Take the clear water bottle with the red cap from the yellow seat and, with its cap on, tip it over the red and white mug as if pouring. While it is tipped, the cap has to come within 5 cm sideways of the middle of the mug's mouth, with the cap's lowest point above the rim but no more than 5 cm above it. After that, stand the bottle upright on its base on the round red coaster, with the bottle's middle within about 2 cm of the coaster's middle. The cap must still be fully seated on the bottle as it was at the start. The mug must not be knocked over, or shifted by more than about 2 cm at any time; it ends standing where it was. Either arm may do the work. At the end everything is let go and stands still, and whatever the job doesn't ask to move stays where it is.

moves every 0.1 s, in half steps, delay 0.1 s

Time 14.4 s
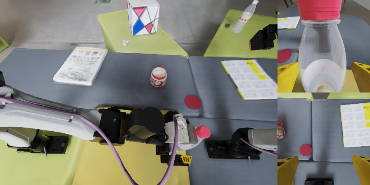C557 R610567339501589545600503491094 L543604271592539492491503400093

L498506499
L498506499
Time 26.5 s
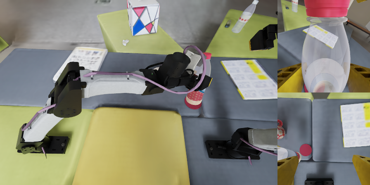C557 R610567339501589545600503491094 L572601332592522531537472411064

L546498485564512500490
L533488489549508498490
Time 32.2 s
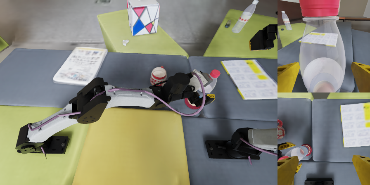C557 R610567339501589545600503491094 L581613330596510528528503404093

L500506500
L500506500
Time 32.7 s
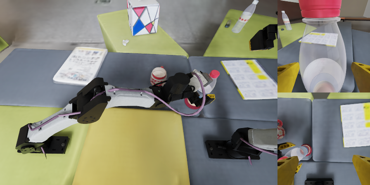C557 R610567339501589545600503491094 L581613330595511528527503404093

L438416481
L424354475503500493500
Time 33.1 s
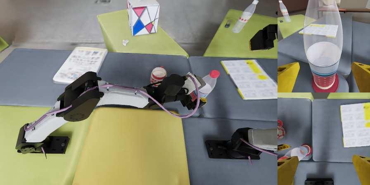C557 R610567339501589545600503491094 L571610327594519527527503404093

L467382490505500483500
L450420484
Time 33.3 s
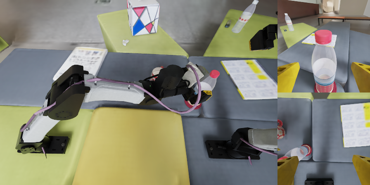C557 R610567339501589545600503491094 L570599327595511528527503404093

L452442485
L469430491
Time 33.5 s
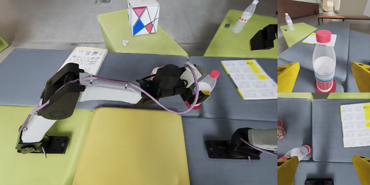C557 R610567339501589545600503491094 L566600325595515528527503404093

L485434495501500492500
L486454496
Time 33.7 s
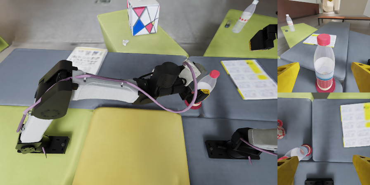C557 R610567339501589545600503491094 L566596325595513528527503404093

L488464497
L488464497
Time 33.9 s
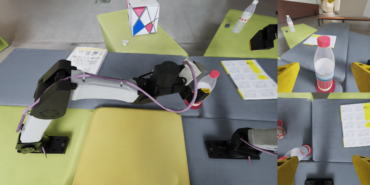C557 R610567339501589545600503491094 L566596325595513528527503404093

L489466495
L493472497
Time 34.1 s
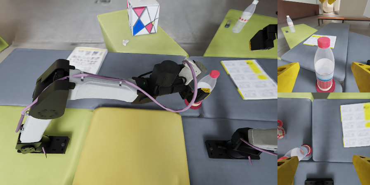C557 R610567339501589545600503491094 L565593325595512528527503404093

L496486498
hold
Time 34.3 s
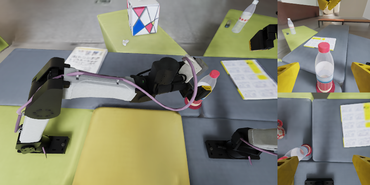C557 R610567339501589545600503491094 L565590325596510528528503404093

L500514500
L500514500
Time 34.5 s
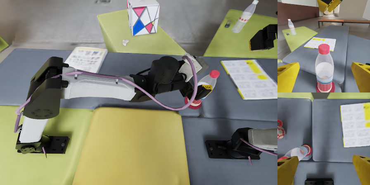C557 R610567339501589545600503491094 L565590325596510528528503404093

L502512501
L502506501
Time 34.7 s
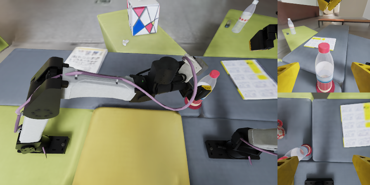C557 R610567339501589545600503491094 L564591325595511528528503404093

L502504501
L502504501
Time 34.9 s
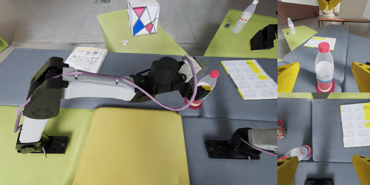C557 R610567339501589545600503491094 L564591325595511528528503404093

L502504501
L502504501
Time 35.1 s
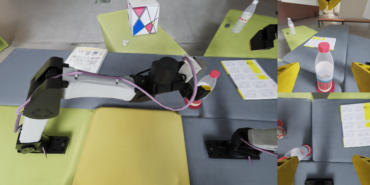C557 R610567339501589545600503491094 L564591325595511528528503404093

hold
hold
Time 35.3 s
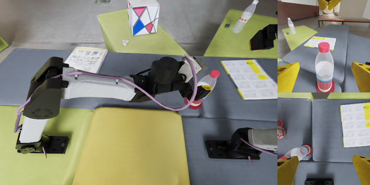C557 R610567339501589545600503491094 L564591325595511528528503404093

hold
hold
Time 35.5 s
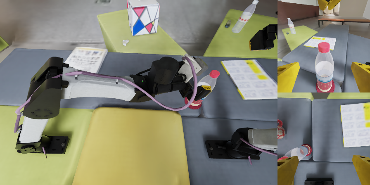C557 R610567339501589545600503491094 L564591325595511528528503404093

hold
hold
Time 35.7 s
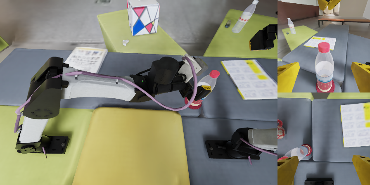C557 R610567339501589545600503491094 L564591325595511528528503404093

hold
hold
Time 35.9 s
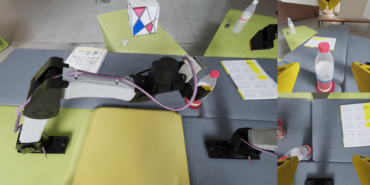C557 R610567339501589545600503491094 L564591325595511528528503404093

done
